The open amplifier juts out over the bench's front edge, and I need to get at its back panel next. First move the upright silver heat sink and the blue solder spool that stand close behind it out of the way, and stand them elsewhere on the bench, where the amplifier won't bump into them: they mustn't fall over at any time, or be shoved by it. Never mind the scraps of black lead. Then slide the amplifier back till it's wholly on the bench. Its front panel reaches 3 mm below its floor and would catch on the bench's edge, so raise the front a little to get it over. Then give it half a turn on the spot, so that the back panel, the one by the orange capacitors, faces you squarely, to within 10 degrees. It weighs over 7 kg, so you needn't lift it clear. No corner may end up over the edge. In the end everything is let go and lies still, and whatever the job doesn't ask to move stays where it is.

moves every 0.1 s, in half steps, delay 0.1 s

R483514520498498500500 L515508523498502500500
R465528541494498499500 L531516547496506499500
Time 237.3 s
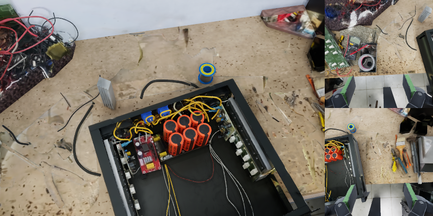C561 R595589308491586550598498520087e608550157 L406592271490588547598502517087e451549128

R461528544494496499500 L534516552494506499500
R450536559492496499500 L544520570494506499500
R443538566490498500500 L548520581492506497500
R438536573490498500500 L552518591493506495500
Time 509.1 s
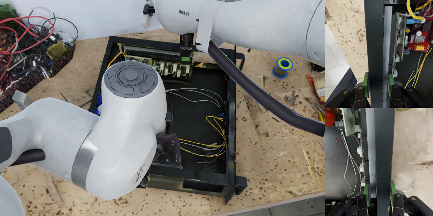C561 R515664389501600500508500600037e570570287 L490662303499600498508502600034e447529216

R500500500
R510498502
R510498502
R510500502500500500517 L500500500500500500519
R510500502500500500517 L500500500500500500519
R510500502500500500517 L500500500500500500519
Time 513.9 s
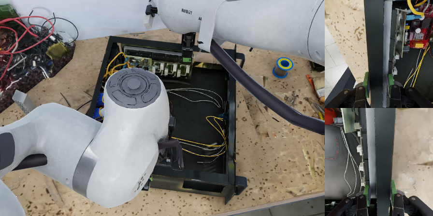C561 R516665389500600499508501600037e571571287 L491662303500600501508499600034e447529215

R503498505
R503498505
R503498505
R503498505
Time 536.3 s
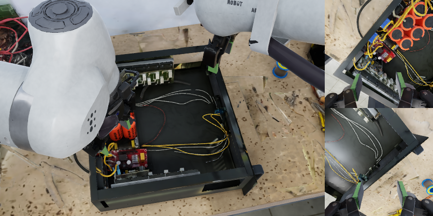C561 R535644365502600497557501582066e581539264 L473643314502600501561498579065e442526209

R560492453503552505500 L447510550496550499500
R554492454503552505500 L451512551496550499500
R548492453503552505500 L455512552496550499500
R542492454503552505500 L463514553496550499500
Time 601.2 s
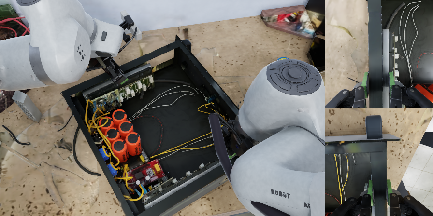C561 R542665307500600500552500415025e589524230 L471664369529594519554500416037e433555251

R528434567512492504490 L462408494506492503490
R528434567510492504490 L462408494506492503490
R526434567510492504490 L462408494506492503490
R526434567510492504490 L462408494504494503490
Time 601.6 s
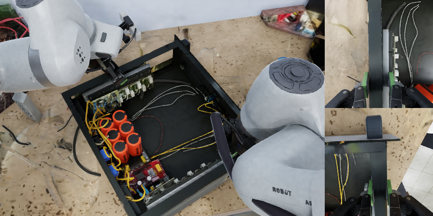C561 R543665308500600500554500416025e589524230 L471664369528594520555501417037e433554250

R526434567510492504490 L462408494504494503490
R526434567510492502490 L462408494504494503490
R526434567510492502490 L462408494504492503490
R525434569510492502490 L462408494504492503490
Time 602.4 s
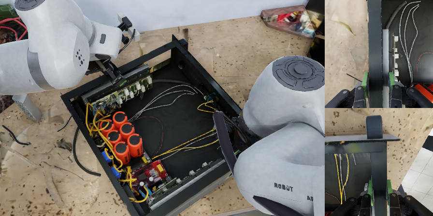C561 R544665309500600500556500417025e589524230 L470664368528594520558501418037e433553249

R525434571510492502490 L463408492504492503490
R525434571510492502490 L465408492504492503490
R525434571510492502490 L465408492504492503490
R525434571510492502490 L465408492504492503490
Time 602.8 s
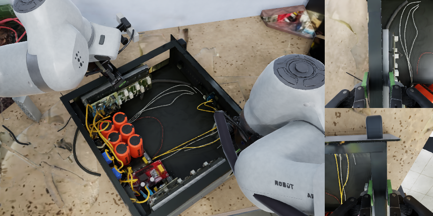C561 R544665310500600500558500418025e589524231 L470664367527594521559501419037e433552249

R525434571510492502490 L465408490504492503490
R525434573510492502490 L465408490504492503490
R525434573510492502490 L467408491504492501490
R527434573510492502490 L467408491504492501490
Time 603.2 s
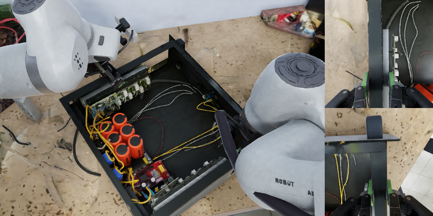C561 R544665310500600500559501419025e589524231 L469664367527594521560501420037e433552248

R527434573510492502490 L467408491504492501490
R527434573510492502490 L467408491504492501490
R527434573510492502490 L469410491504492501490
R527434573510492502490 L469410491504492501490
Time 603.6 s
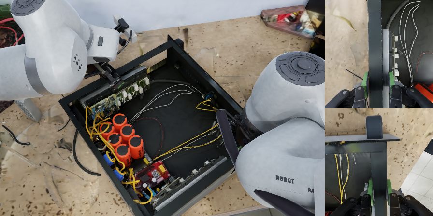C561 R545665311499600500560501420025e589524231 L469663366527594522562501421037e433551248

R527436573510492502490 L469410489504492501490
R527436573510492502490 L469410489504492501490
R527436573510492502490 L469410489504492501490
R526436575510492502490 L469410489504492503490
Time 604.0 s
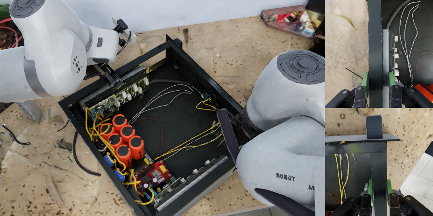C561 R545664312499600500561501421025e589524232 L468663365526594522563501422037e433551247

R526436575510492502490 L469410489504492503490
R522448562508492501490 L475424492504494501490
R518460550506494501490 L481440493
R518460550506496501490 L481440495502496500490
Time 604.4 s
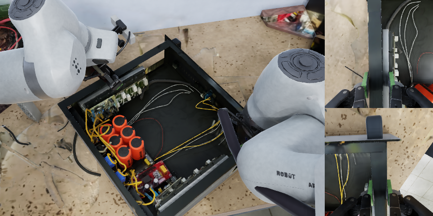C561 R545664312499600500562501422025e589524232 L468663365526594523564501423037e433550247

R516468541504496499490 L485452496
R513476532 L488462496500498500490
R512482528502496498490 L490470496
R512484528 L490470496
R510488524 L492476497
R509492520500498498490 L494482497500500500490
R508496515 L494488497
R506500511 L497492495
R505506507498498498490 L499498496498502500490
R505506507 L499500496
R505506507
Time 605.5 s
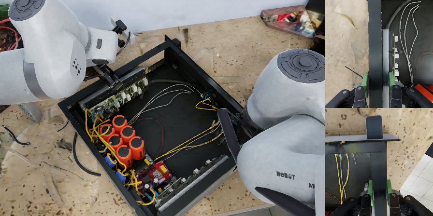C561 R545664312500600501562501422025e589524232 L468663365526594523564501423037e433550246

R505506507
R505506507
R505506507
R505506507
R505506507
R505506507
R505506507
R505506507
R505506507
R505506507
R505506507
R505506507
R499502504498502498490 L500494502498504500490
R495496503498504500490 L501486506500506500490
R495492505 L500480510500506500490
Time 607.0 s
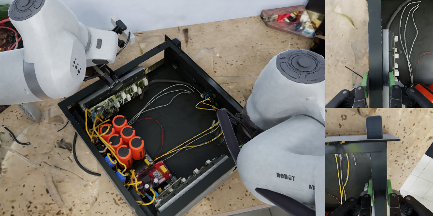C561 R545664312500600501562501422025e589524232 L468663365526594523564501423037e433550247

R495488507500504500490 L502474512
R494482509 L500468514
R496478514 L500462514
R497474516502504502490 L497456516504502501490
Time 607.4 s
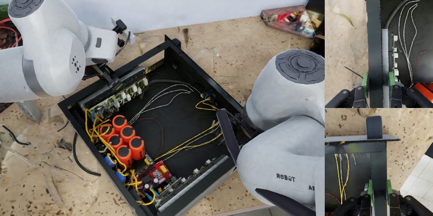C561 R545664312500600501562501422025e589524232 L468663365526594521562500422036e433550247

R497470520 L496450515506502501490
R499464522 L495446517506500501490
R498460526504504503490 L493440519508500501490
R500456528506504503490 L491434519508500501490
R501450533506504503490 L489428520508500501490
R500446536506504503490 L489422520508500501490
R502442539508504503490 L486416522510500502490
R501438543508504503490 L484410524510500502490
R503432545507504505490 L484406524510500502490
R505432547510504504490 L482406521510500504490
R507432548510504504490 L478406521510500504490
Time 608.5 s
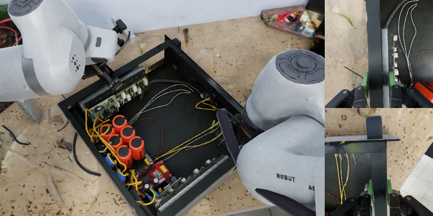C561 R545664312500600501562501422025e589524232 L468663365526594521562500422036e433551247

R509432548510504504490 L477408519510500504490
R508432550510504504490 L475408518510500504490
R510432552510504504490 L475408516510500504490
R510432552510504504490 L475408516510500504490
R512432555510504504490 L473408514510500504490
R511432556510504504490 L473408514510500504490
R513432557510504504490 L472408512510498504490
R515432559510502504490 L472408512510498504490
R515432561510502504490 L472408510510496504490
R516432563510500504490 L470408507510496504490
R516432563510500504490 L470408507510494504490
R518432566510498504490 L469408505510494504490
R518432568510498504490 L469408505510492504490
R520432568510496504490 L469408503510492504490
R519432570510496504490 L469408503510490504490
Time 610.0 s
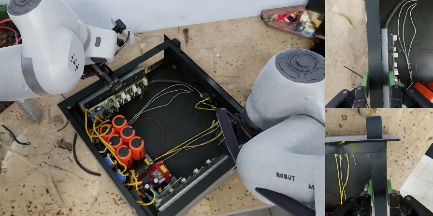C561 R545664312500600501563500422025e589524232 L467663365527594520562499422036e432550247

R519432570510496504490 L469408501510490504490
R521432570510496504490 L469408501510490504490
R521432570510496504490 L469408501510490504490
R521432570510496504490 L472408500510488504490
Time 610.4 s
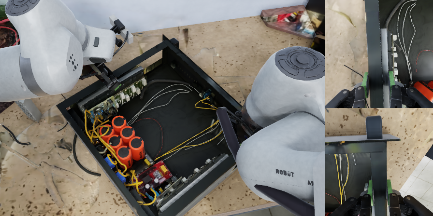C561 R546664313500600500564500423025e589524233 L467663364527594520563499422036e432550247

R500500500500500500490 L500500500500500500490
hold
L505500509
L505500509
R500500500500500500529 L505500509500500500517
R500500500500500500529 L504498511500500500517
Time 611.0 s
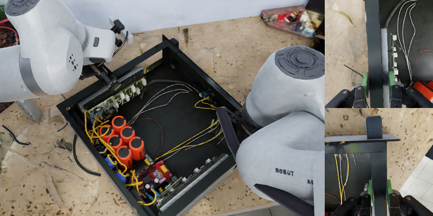C561 R546664313500600500564500423025e589525233 L467663364527594520563499422036e432550247

R500500500500500500529 L505500509500500500517
R498498502500500500519 L504496515502500500512
R495494505502500502506 L502492523
R495494507 L500494522
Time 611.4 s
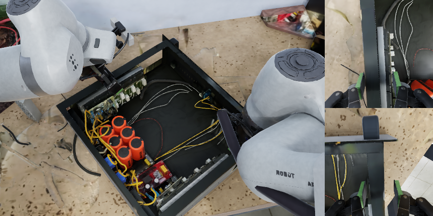C561 R546665312501600500564499423054e589525233 L467664363527595518562497422053e432550247

R495494507 L499496518
R495494505 L498500512
R495494503 L497502508
R495496503 L497502506
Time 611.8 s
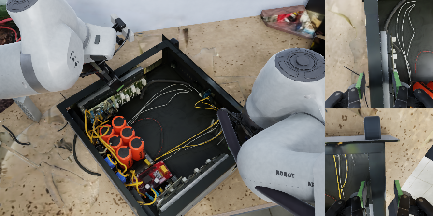C561 R546665313501600500564500423054e589525233 L468663365527594519562498422053e432551247

R498496502 L497502504
R498496502
R495500495 L499504504504498501500
R493502491498502502500 L501508506
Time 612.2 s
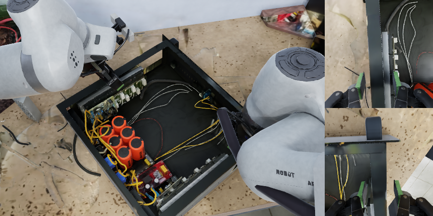C561 R546665313501600501564500423054e589525233 L467663366527594520562498422053e432551248

R494504489 L501510504
R494504489 L502508500
R494504489 L500504498
R494504489
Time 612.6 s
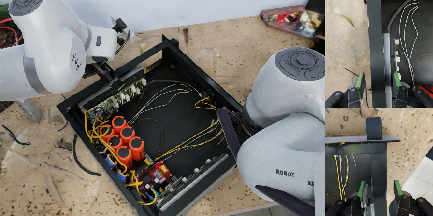C561 R546665313500600501564500423054e589525233 L468664366527594521563499422053e433552248

R494504489
R494504489
R493504491
R495504491
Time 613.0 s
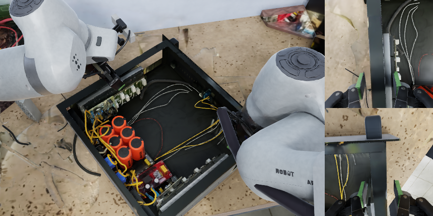C561 R545665313500600500563500423054e589525233 L468664366527594521563499422053e433552248

R497502493
R501502496
hold
hold
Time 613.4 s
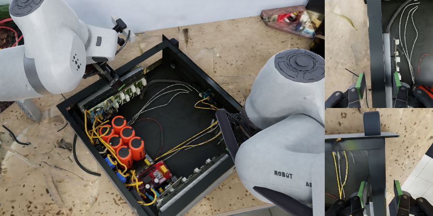C561 R545665312500600500563500423054e589525233 L468664366527594521563499422053e433552248

hold
hold
R500500500500500500460 L498500498500498500460
R500500500500500500460 L498500498500498500460
R500500500500500500460 L500500498500498500460
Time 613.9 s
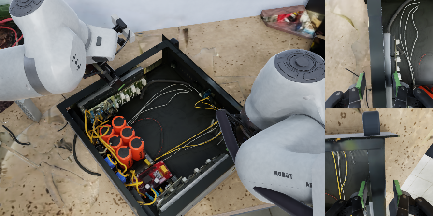C561 R545665312500600500563500423043e589525233 L468664366527594521563499422044e433552248

R500500500500500500465 L494498501502498500463
R500500500500500500475 L500500500500500500463
R500500500500500500475 L500500500500500500463
R500500500500500500475
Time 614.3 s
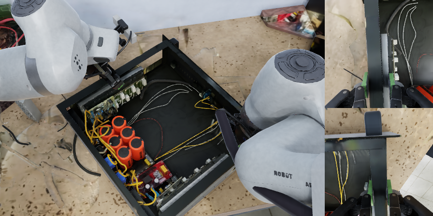C561 R545665312499600500563501423025e589525233 L469664366527594521563499422037e433552248

hold
R500496502 L500494502502498500490
R499490504 L501486506
R497486506 L501480508504498501490
R497482508 L502472511
R498476512502500500490 L500466512
R497472516 L500460514506496501490
R499466520504500501490 L497454516506496501490
R500462524 L496448515506496501490
R502456529506500503490 L495442517508496501490
R501452533508500503490 L493436519508496501490
R502446537508502503490 L493430521508496501490
R504442541510502504490 L490422523508496501490
R503436545510502504490 L490416525510496502490
R504432549512502504490 L488410526510496502490
R506426554512502504490 L485404528510496502490
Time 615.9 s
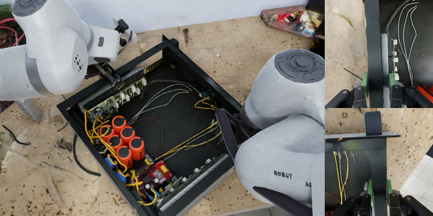C561 R545665312499600500563501423025e589525233 L469664366526594521563499422037e433552248

R507422558514502504490 L485398528512496502490
R507422558514502504490 L483398528510496502490
R509422560514502504490 L481400527510496502490
R510420562514502504490 L480400525510496504490
R512420565514502504490 L478400525510496504490
R514420567514502504490 L476400525510496504490
R513420569514502504490 L476400523510496502490
R515420571514502504490 L474400522510496502490
R515422571514502504490 L474400520510496502490
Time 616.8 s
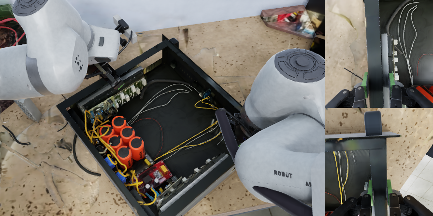C561 R545665312499600500563501423025e589525233 L469664366526594521563500422037e433552248

R517422574514502504490 L474400520510496502490
R517422574514502504490 L475402518510498502490
R518422576514502504490 L475402518510496502490
R518424576514500504490 L473402516510496502490
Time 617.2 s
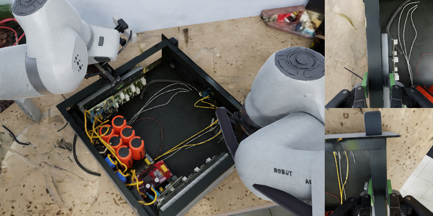C561 R545665313499600500564500423025e589525233 L468664366526594521564499423037e433552248

R520424578514500504490 L473402516510496502490
R520424578515500504490 L473402514510494502490
R520424578515498504490 L473402514510494502490
R520424578515498504490 L474402512510494502490
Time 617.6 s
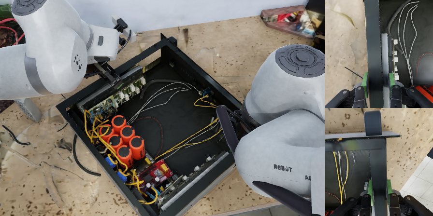C561 R545664314499600500564501424025e589525234 L468664366526594521564499423037e433551248

R522426578515498504490 L474404512510494502490
R522426578514498504490 L474404510510494502490
R522426578514498504490 L474404510510492502490
R524426579514498504490 L474404508510492502490
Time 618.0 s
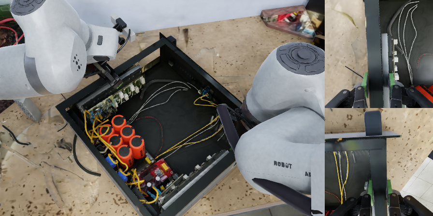C561 R545664315499600500565501424025e589525234 L467664366525594521565499424037e433551248

R524426579515498504490 L475404506510492502490
R524428579515498504490 L475404506510492502490
R524428579515496504490 L475404504510492502490
R524428579514496502490 L475404504510492502490
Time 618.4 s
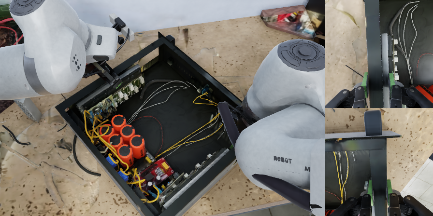C561 R545664316498600500567501425025e589525235 L467664366525594521566499425037e433551248

R526428579514496502490 L477404502510492502490
R526428579514496502490 L477404502510492502490
R526428579516496503490 L477406502510492502490
R526428579516496503490 L480406501510492502490
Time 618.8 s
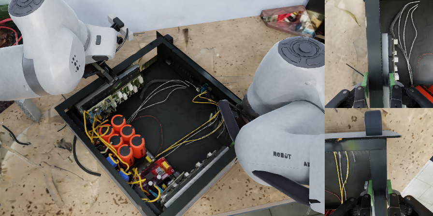C561 R545664317498600500568501427025e589525235 L466664366525594522568499427037e433551247

R528430579516496503490 L480406501510492502490
R528430579516496503490 L480406501510492502490
R530430580514496502490 L482406499510492502490
R530430582514496502490 L482406499510492502490
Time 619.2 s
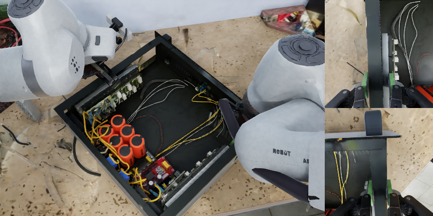C561 R545664318498600500569501428025e588525236 L466664366524594523569500428037e433550247

R530430582514496502490 L482406499510492502490
R530430580516496503490 L484406497508492501490
R530428580516496503490 L484406497508494501490
R530428580516496503490 L485406496508494501490
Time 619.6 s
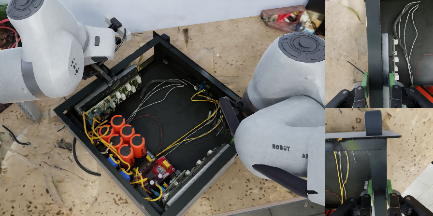C561 R545664319498600500570501429025e588525237 L465664366523594523570500429037e433550247

R530428580516496503490 L485406496508494501490
R531428582516496503490 L485406496508492501490
R531428582516496503490 L485406494508492501490
R531428582514496502490 L487406494508492501490
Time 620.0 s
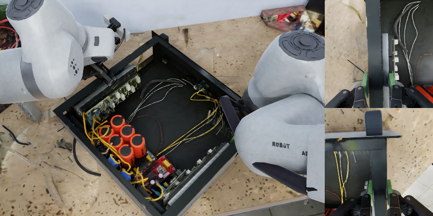C561 R545664320497600500571502430025e588526238 L464664365523594524572500430037e434550246

R531428582514496502490 L487406494508492501490
R531428582514496500490 L487406494508494501490
R532428580516496501490 L489406494508494499490
R532428580516496501490 L489406492508494499490
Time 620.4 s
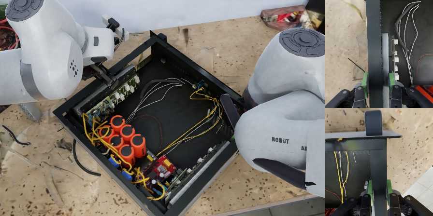C561 R546664321497600499572502431025e588526238 L464664365522595524573500432037e434549246

R533428582516496501490 L489406492508494499490
R533430582516494501490 L489406492508492499490
R533430584516494501490 L489406492508492499490
R500500500500500500490 L500500500500500500490
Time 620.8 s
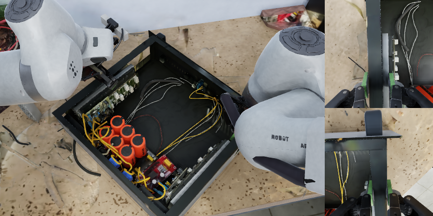C561 R546664322497600499573502432025e588526239 L463664365522594524574500433037e434549246

R500500500
R498496489 L505498509
R498496489 L503496509
R498496489 L503496509
R498496489500500500529 L503496509500500500517
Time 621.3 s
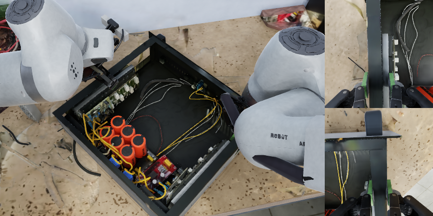C561 R546665322497600499573501432025e588526240 L464664365522594525574500433037e434549246

R498496489500500500529 L503496509500500500517
R498496489500500500529 L503496509500500500517
R499494494502500500519 L503498509500500500512
R502492498502500500506 L501502504
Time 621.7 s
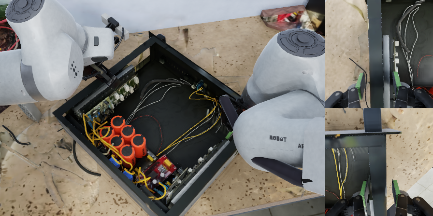C561 R545665321497600498574501432050e588526239 L464663366522594525574501433053e434549246

R504492503 L500506500
R501494504 L500508498
R501498504 L500506498
L500504498
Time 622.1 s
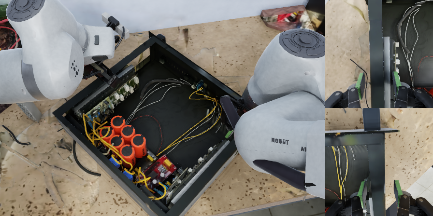C561 R545664320497600499573502432054e588526238 L464663366522594525574501433053e434550246

hold
hold
hold
R504504501501502496500 L496500497500502498500
R504506501501502494500 L491500492
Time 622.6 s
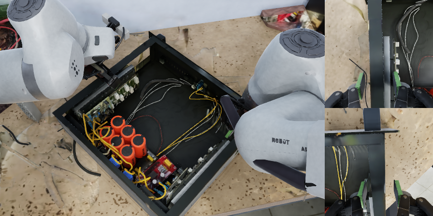C561 R545664321497600499573502432054e588526238 L464664366522594525574500433053e434550246

R504506501501502492500 L489502492
R504504501503500492500 L491502492
R506504503503498494500 L493502491
R506504503503496494500 L497502491
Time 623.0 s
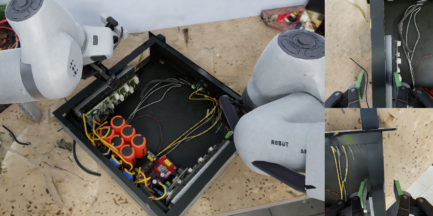C561 R545664320497600499572501430054e588526238 L463664366522594525574500433053e434550246

R507504505503496494500 L497500491
R505502505 L499500492
R503502505 L501500492
R501502504 L503498494
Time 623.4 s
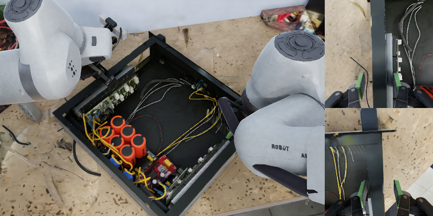C561 R546664320500600500573500431054e588526238 L462664366522594524574500433053e433550246

L503496496
L502494498
L502494498
L502494498
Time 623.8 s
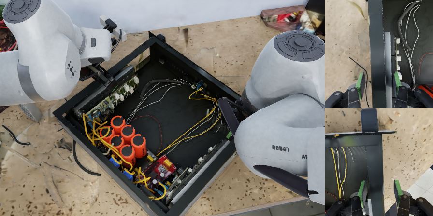C561 R546664320500600501573500432054e588526238 L462665365523594524573500432053e433550246

L500496498
L500496500
L500496500
hold
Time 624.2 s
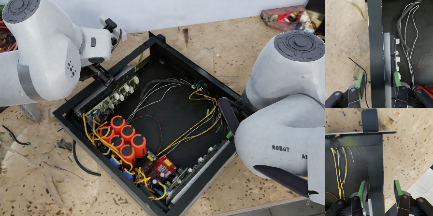C561 R546664321500600501573500432054e588526238 L463664365523594524573499432053e433550246

hold
hold
hold
hold
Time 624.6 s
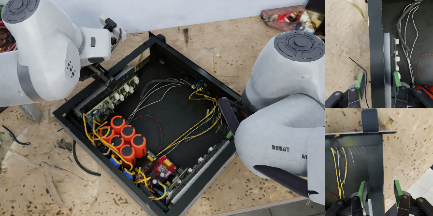C561 R546665320500600501573500432054e588526238 L463664365523594525573500432053e433549246

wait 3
R499502506 L497504495500502498500
R500506510498500500500 L495506491
R500506510 L493506491
R498504510 L495502493
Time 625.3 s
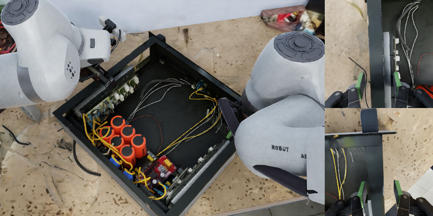C561 R546665321500600500573500431054e588526239 L462665365524594525573500432053e433549246

R496502510 L497498495
R497500508 L501496496
R499500506 L500496498
hold
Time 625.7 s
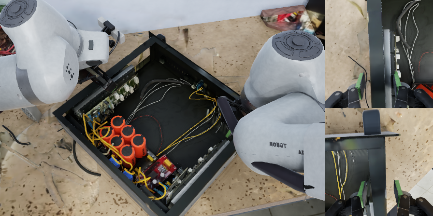C561 R546666322500600500573500431054e588526240 L462665364523594525573500432053e432549246

hold
hold
R502498498
R502498498
